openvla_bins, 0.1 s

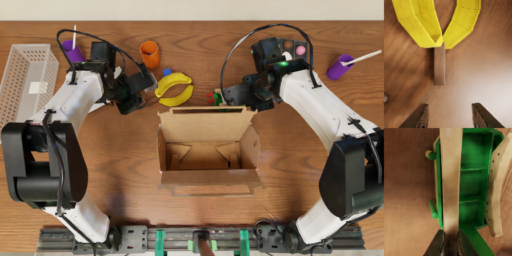R 166 -87 766, -15 11 98, -24 -97 7, 11. L -161 -84 783, 35 12 93, 48 83 -29, 36. Camera 788, 1 -33 -94

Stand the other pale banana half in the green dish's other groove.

128 128 128 128 128 128 0 128 128 128 128 128 128 104
